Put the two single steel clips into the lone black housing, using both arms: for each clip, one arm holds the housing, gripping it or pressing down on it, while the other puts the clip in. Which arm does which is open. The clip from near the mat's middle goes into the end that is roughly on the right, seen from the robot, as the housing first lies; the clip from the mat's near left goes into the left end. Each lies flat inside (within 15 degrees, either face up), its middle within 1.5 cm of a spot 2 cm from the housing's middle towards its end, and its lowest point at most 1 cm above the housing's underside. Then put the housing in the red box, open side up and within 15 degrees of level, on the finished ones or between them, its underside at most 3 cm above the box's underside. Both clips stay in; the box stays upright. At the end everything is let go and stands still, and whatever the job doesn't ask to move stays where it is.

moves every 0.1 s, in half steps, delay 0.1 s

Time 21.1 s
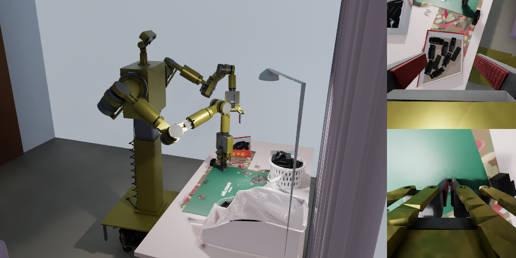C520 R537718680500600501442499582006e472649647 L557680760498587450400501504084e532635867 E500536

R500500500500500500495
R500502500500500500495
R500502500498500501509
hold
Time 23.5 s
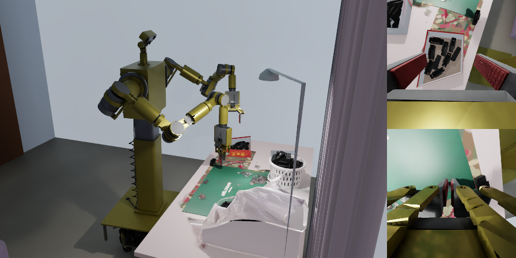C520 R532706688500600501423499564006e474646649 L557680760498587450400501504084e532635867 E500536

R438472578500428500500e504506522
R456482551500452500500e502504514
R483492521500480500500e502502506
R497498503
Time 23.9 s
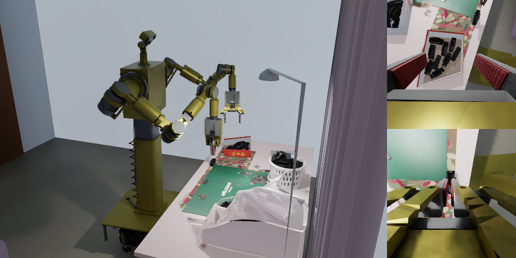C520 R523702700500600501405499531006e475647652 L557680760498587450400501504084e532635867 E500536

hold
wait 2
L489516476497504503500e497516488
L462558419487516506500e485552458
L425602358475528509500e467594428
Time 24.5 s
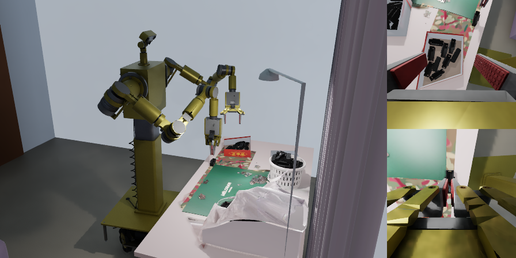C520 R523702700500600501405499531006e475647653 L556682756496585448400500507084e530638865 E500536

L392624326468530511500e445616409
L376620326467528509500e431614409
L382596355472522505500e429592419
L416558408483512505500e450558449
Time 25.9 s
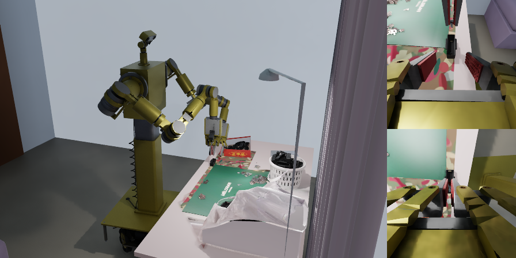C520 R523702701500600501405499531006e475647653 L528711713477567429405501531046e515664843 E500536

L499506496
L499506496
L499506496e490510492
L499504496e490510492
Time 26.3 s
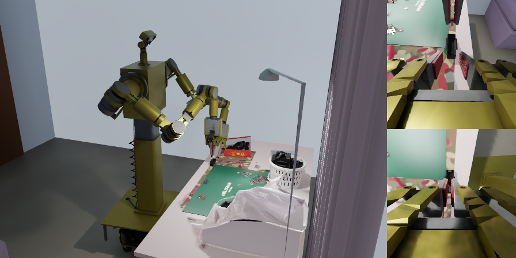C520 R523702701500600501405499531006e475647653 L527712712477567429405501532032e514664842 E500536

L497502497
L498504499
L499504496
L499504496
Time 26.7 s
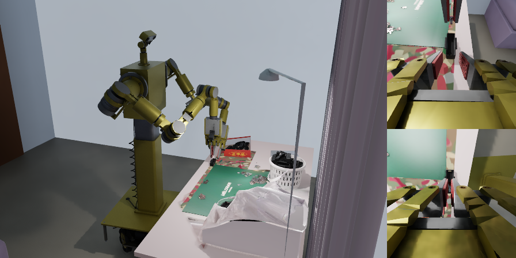C520 R523702701500600501405499531006e475647653 L527713712477567429405501532032e513665841 E500536

L499504498500498500500
L499504498
L499506496
L499504496
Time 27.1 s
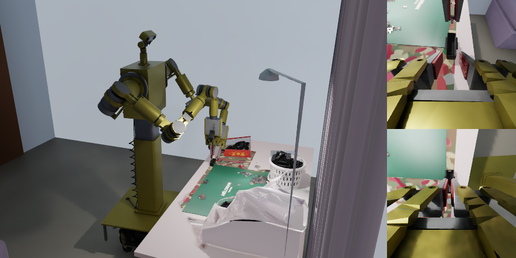C520 R523702701500600501405499531006e475647653 L527714711478567429405501531032e512666841 E500536

L499504498
hold
hold
hold
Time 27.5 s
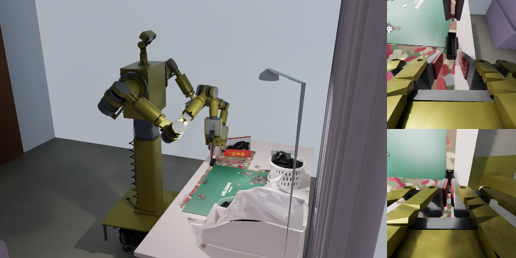C520 R523702701500600501405499531006e475647653 L527714711478567429405501531032e512666840 E500536

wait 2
L499500498500500500495
L499500498500500500495
L500500500500500500495
L500502500500500500490
L500500500500500500490
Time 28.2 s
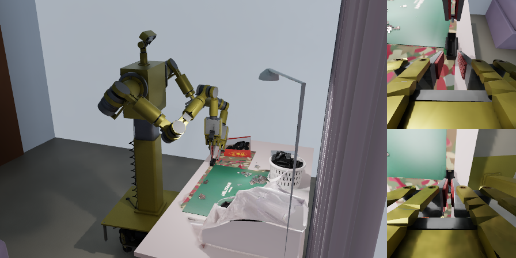C520 R523702701500600501405499531006e475647653 L527714710478567429405501531026e512666840 E500536

L500500500500500500490
L500500500500500500490
L500500500500500500495
L500500500500500500495
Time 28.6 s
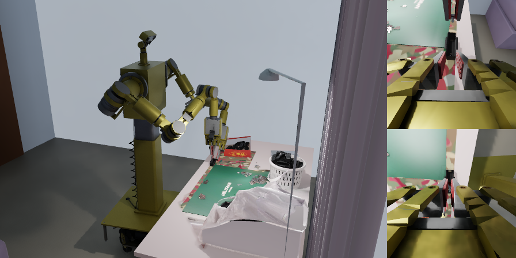C520 R523702701500600501405499531006e475647653 L527714710478567429405501531020e512666840 E500536

L498500501500500500495
L500500500500500500505
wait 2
R505520511e496512509
R510556530500502500500e491528529
R509562535e490532532
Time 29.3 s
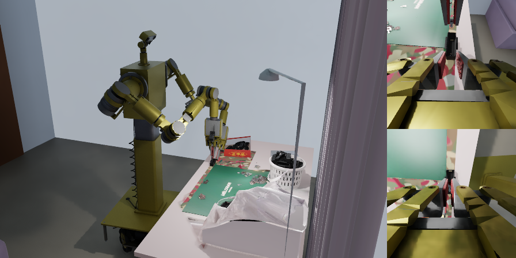C520 R524708703500600500405499532006e475649654 L527714710478567429405501531020e512666840 E500536

R501532518e494516516
R499508504
hold
hold
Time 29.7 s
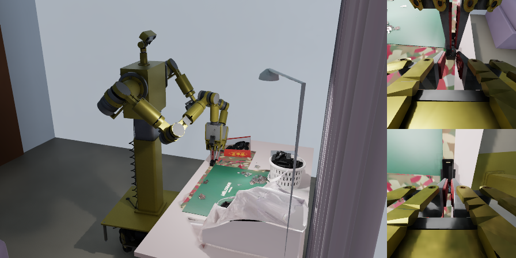C520 R524712705499600501405499532006e474651658 L527714710478567429405501531020e512666840 E500536

hold
R502500501
R505500503
R504500501
R505500503
R505500503
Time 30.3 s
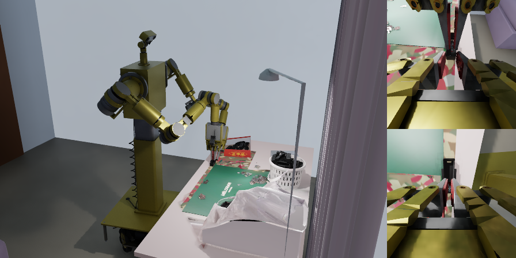C520 R525712705499600501405498532006e474651658 L527714710478567429405501531020e512666840 E500536

hold
hold
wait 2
R500500500500500500514
R500500500500500500513
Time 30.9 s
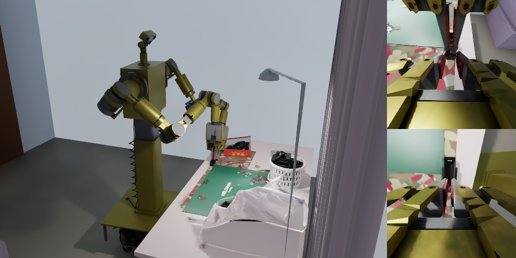C520 R525712706499600501405498532007e474651658 L527714710478567429405501531020e512666840 E500536

R500500500500500500510
hold
hold
hold
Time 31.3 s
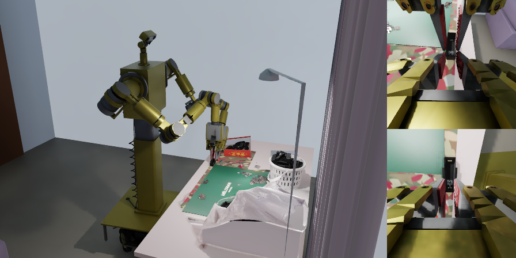C520 R525712706499600500405498532017e474651658 L527714710478567429405501531020e512666840 E500536

hold
R499488498500500500512
R499476496500500500512
R498472494500502500510
R499476496
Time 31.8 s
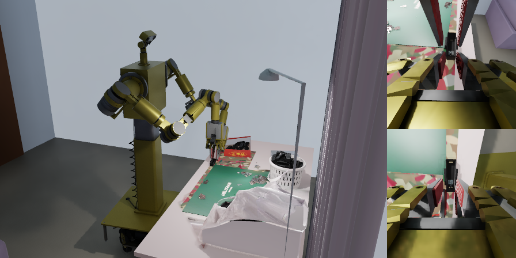C520 R525709705499600500405499532027e475650658 L527714710478567429405501531020e512666840 E500536

R499488498
hold
hold
hold
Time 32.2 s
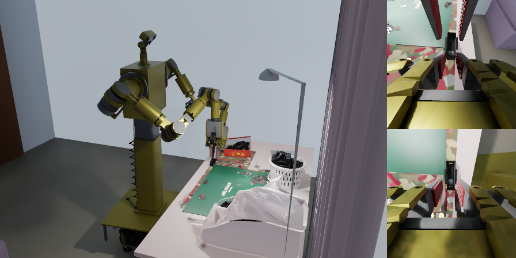C520 R525707705499600500405499532027e475648658 L527714710478567429405501531020e512666840 E500536

R505502497500502500500e499500496
R516506483500510500500e502494493
R533510467498522501500e505484488
R546514449499532502500e509474485
R559516433499540502500e510468483
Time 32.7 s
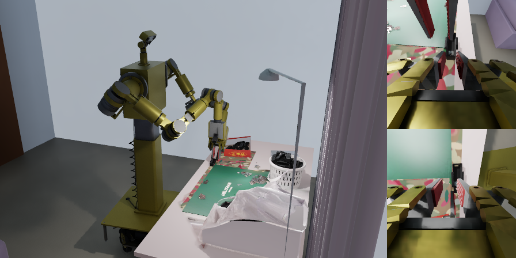C520 R532709699498600500411498545027e476645656 L527714710478567429405501531020e512666840 E500536

R565516417498548501500e511462480
R565516402498552501500e511458479
R562514389498556501500e511454479
R556512382498558501500e511452479
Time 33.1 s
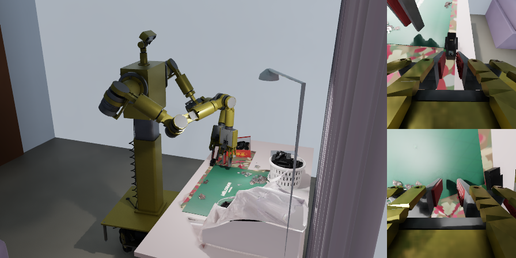C520 R544712682498600500431499572027e478638652 L527714710478567429405501531020e512666840 E500536

R549510380500556500500e509450481
R539506380499554498500e507454480
R526504388499552498500e503458481
R517502400499544498500e502462483
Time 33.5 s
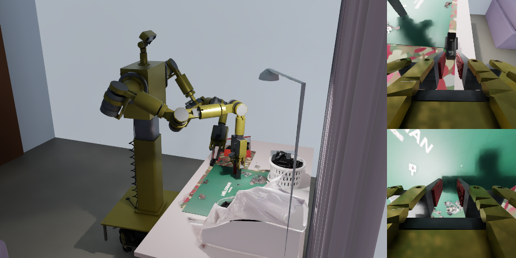C520 R554715654498600500470499595027e480628648 L527714710478567429405501531020e512666840 E500536

R510500419499536498500e500470485
R505502439499528498500e499480488
R503500464501516498500e499488490
R500500485e499496496
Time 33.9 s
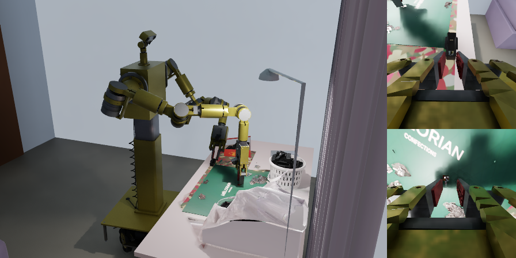C520 R555715642500600500489499599027e480623646 L527714710478567429405501531020e512666840 E500536

R498500494
hold
Re504492509
Re505490511
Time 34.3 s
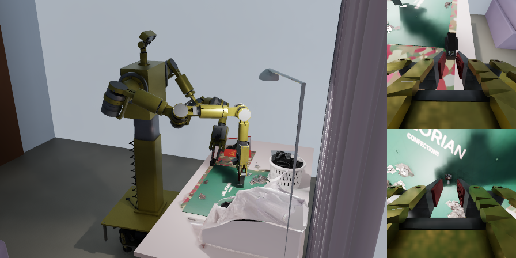C520 R556715640500600501491499600027e480623644 L527714710478567429405501531020e512666840 E500536

R499498504 Le502506501
R500502500 Le504516501
R501508498e503496505 L502508499
Re504486507
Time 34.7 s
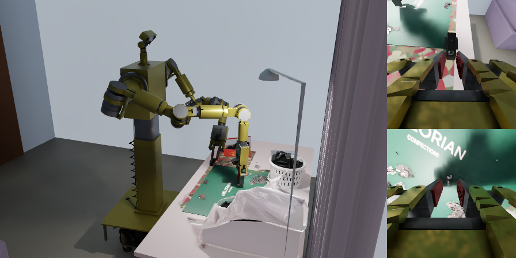C520 R556715640500600501492499600027e480624645 L527714710478566429405501531021e512666840 E500536

R498494501 L498496501e504506501
Le504514501
R502508499e503494505 L502506499
Re504486507
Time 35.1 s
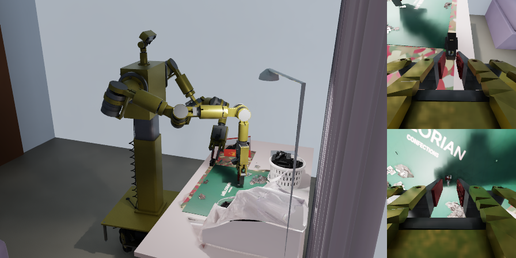C520 R555715641500600501491499600027e480624645 L527714710478566429405501531020e512666840 E500536

R498492501 L498494501e504506501
Le504514501
R502508501e503494505 L502504499
Re503484505 L500500500
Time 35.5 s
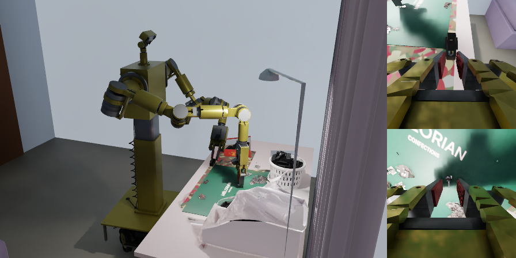C520 R555715641500600501490499600027e480624645 L526714710478567429405501531020e512666840 E500536

R499496496e504490507
Re504492507
Re504490509
Re504490509
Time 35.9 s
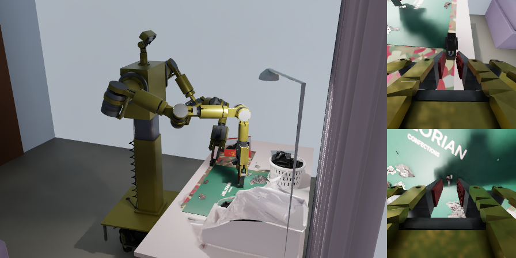C520 R556715641500600501491499600027e480623644 L526714710478567429405501531020e512666840 E500536

Re504492509
Re504492509
Re505492511
Re503494512
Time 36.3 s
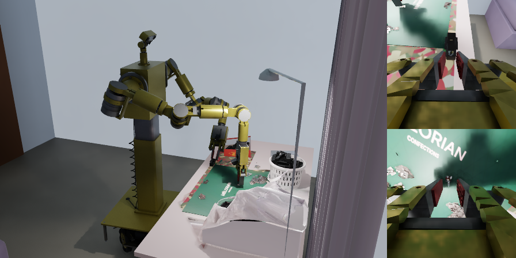C520 R555715641500600501491499600027e480623644 L526714710477567429405501531020e512666840 E500536

Re503494512
Re505494511
Re505494511
R500504500500500500486e505490511
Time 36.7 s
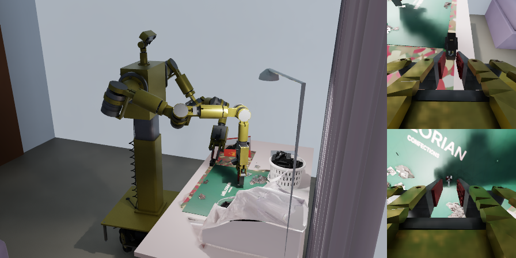C520 R555715641500600501491499600027e480623644 L526714710477567429405501531020e512666840 E500536

R502506499500500500486e505490513
R501506498498500501489e507490517
R500506500
R500506500
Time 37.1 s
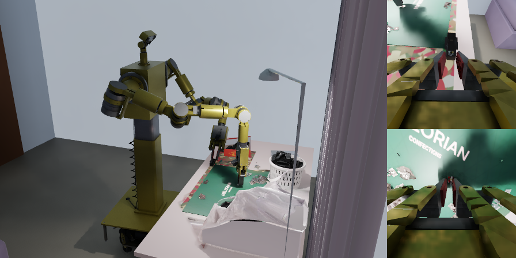C520 R555716640500600500491500600011e480622645 L526714710477567429405501531020e512666840 E500536

R500506500e504494514
R500506500501502502500e504492515
R499506498e504490515
R502506499 Le496496501
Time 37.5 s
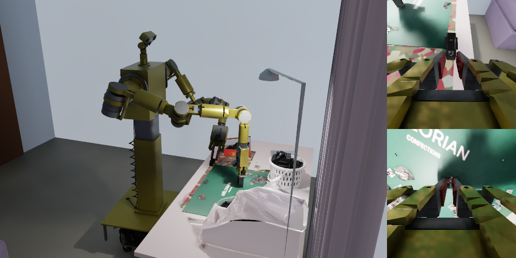C520 R555717640499600501493499600011e481620647 L526714710477566429405501531020e512667840 E500536

R498506501 Le496486501
R499502502e496508493
R500504500e494512487
R499506498
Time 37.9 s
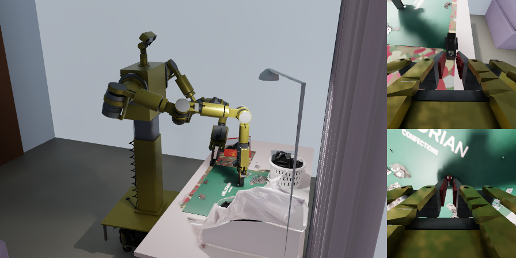C520 R556718641500600501492499600011e482619650 L527714710478567429405501531020e513667840 E500536

hold
hold
hold
hold
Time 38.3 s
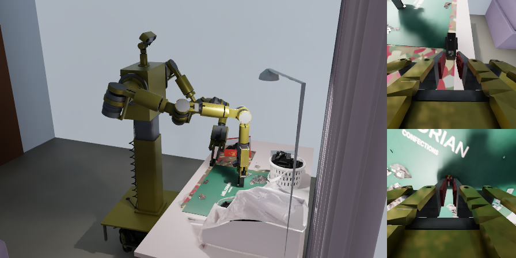C520 R556718641500600501492499600011e482619649 L527714710478567429405501531020e513667840 E500536

hold
R500502500500500500495
R498502501500500500495
R498500501500500500495
R495502495500502500495
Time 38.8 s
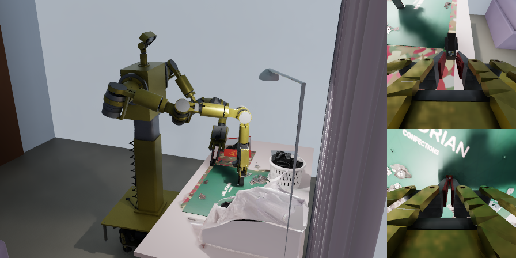C520 R556718641500600501492499600005e482619649 L527714710478567429405501531020e513667840 E500536

R498500499500500500495
R497500497500500500495e501498502
R499500498500500500509e502494508
R499500496e504496514
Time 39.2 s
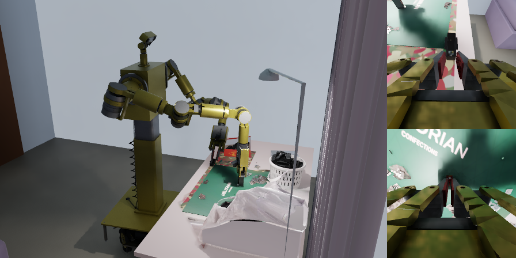C520 R556718641500600501493499600005e481620647 L527714710478567429405501531020e513667840 E500536

Re504498514
Re504498514
Re504498515
Re504498515
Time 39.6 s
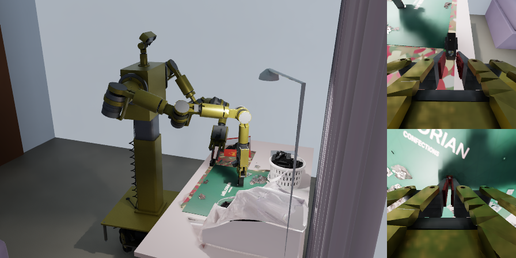C520 R556718641500600501492499600006e481620646 L527714710478567429405501531020e513667840 E500536

R500502500
R501506498
R501492498e505486517
R500478500
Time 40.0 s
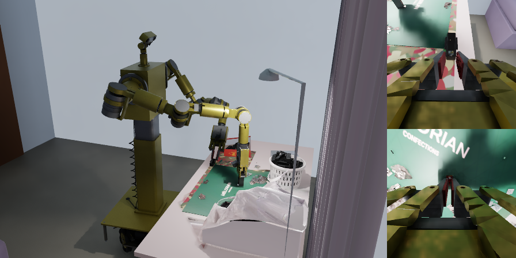C520 R556718641500600501492499600006e481619647 L526714710478567429405501531020e513667840 E500536

R501472498
R501470498e498498494
R500470500
R501476504
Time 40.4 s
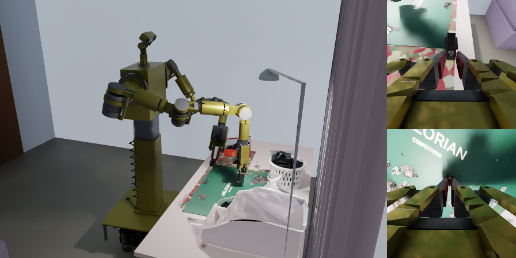C520 R556712640500600500492500600006e481618646 L527714710478567429405501531020e513667840 E500536

R500488500
hold
Re503496510
Re503496510
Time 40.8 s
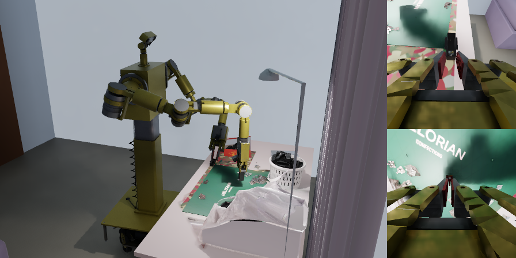C520 R556710641500600501492499600006e481618644 L527714710478567429405501531020e513667840 E500536

Re503496510
Re503496510
Re503498512
Re503498512
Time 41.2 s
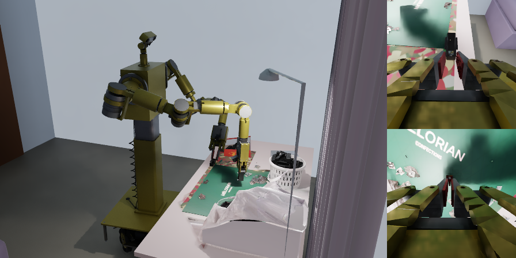C520 R555711641499600501492499600006e481618644 L527714710478567429405501531020e513667840 E500536

Re503498512
Re503496512
Re503496512
Re503498512
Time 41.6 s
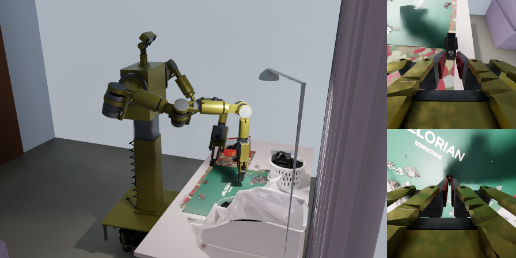C520 R555711641499600501492499600006e481618644 L527714710478567429405501531020e513667840 E500536

Re503498512
R500500506500498500500e503496510
R499502519501490502500e502504508
R495506536499480502500e501518510
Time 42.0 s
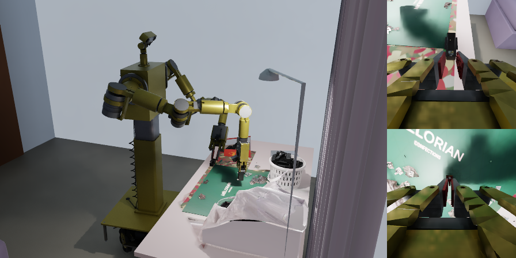C520 R555711641499600500489500599006e481619644 L526714710478567429405501531020e513667840 E500536

R488508565501472504500e498530499
R480510574501464504500e495538495
R476510581501460504500e493546496
R469508587501456502500e491550496
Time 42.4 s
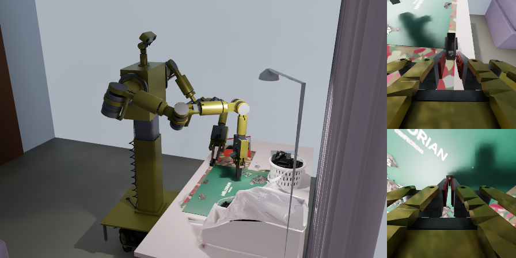C520 R553711654497600500469499595006e480624645 L526714710478567429405501531020e513667840 E500536

R460506591501454502500e488554495
R453504587502452499500e487554497
R450500584502454499500e485554498
R448498576501458498500e486548502
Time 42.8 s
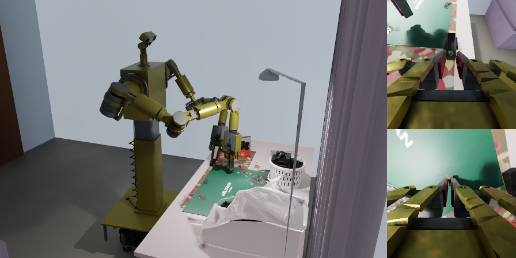C520 R543712675497600500435498576006e478636645 L527714710478567429405501531020e513667840 E500536

R449494565501462498500e486546502
R452494552501466498500e486540502
R460494544503472497500e488532501
R469494531501480498500e490524501
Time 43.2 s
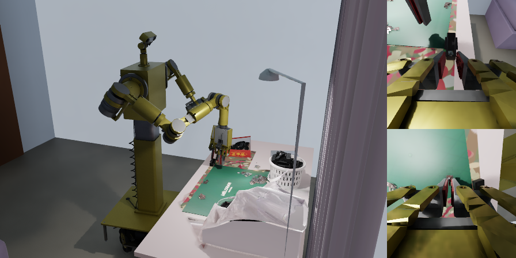C520 R534710686499600501420498560006e475643645 L527714710478567429405501531020e513667840 E500536

R482496517499488498500e494512502
R494500508e498504501
hold
hold
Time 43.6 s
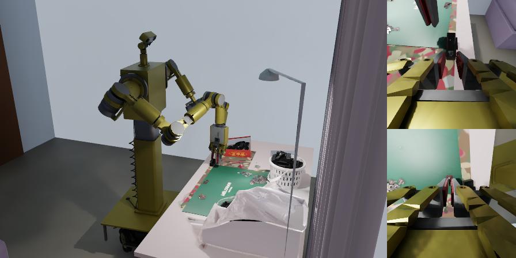C520 R531709689500600501416499554006e474646646 L527714710478567429405501531020e513667840 E500536

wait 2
R486500526500486500500e499508513
R461500572500460500500e501524541
R457498582502456499500e500526548
R477500545502478501500e501514527
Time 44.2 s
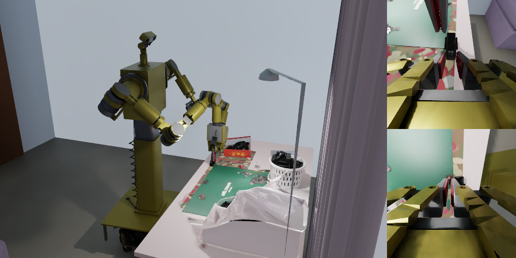C520 R526709698500600501407500538006e474648649 L526714710477567429405501531020e513667840 E500536

R495500512
hold
hold
hold
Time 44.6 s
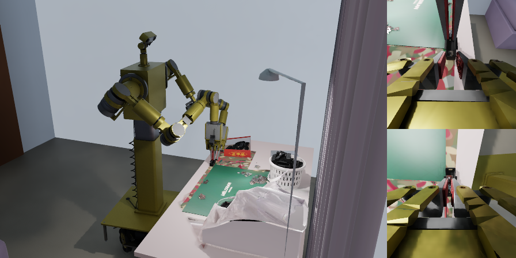C520 R524710701499600501405499532006e474650652 L526714710478567429405501531020e513667840 E500536

R499504496e496508501
R495514489e488524501
R491516490e486526502
R495508495e492514502
hold
